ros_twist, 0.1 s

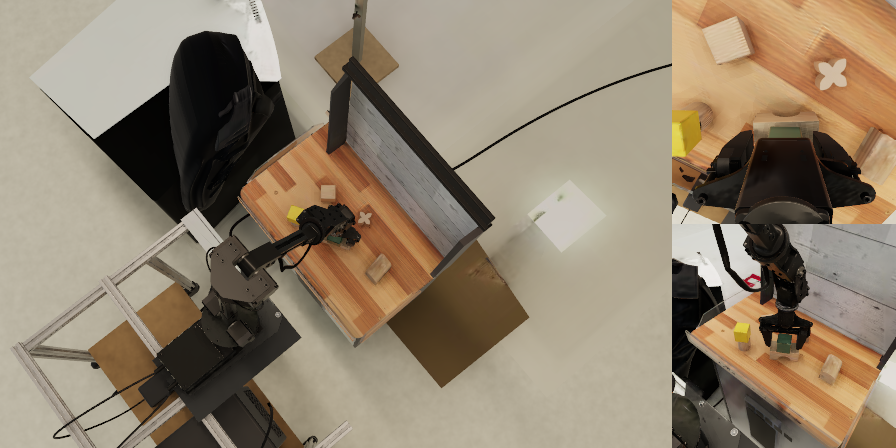R 258 10 50, 2 0 -100, 52 -85 1, 55. Camera 78 -206 1432, 14 17 -98, 77 -64 0

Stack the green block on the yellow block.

twist: {linear: {x: 0.000, y: 0.000, z: 0.000}, angular: {x: 0.00, y: 0.00, z: 0.00}}
gripper: {position: 0.052}
